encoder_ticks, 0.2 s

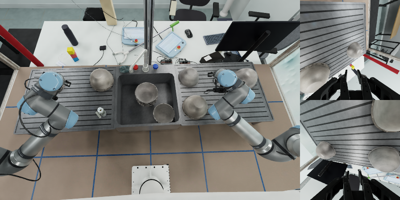R joints 62 -64 112 -97 91 -136, 679 -452 358, 57 -30 -76, 14 95 -27, 36. L joints -69 -113 -123 -67 -94 165, 613 530 423, 48 41 -77, 19 81 55, 36. Camera 164 29 1186, 37 -3 -93, -3 -100 2
2756,1315,3319,947,3084,496,36,1264,767,647,1281,976,3921,36

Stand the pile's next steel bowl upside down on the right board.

2673,1360,3278,1007,3081,745,36,1264,767,647,1281,976,3921,36
